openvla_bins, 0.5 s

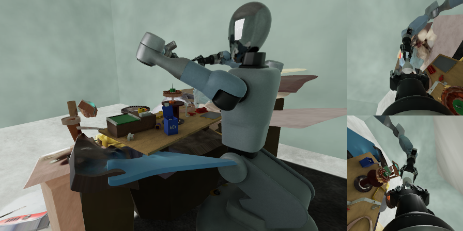R 106 -367 1368, -93 23 -30, -26 -96 6, 22. L 57 -356 1349, 52 10 85, 32 90 -31, 70. Camera 1052, -1 -96 -29

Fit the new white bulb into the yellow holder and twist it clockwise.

128 128 128 128 128 128 0 129 129 129 130 129 128 71
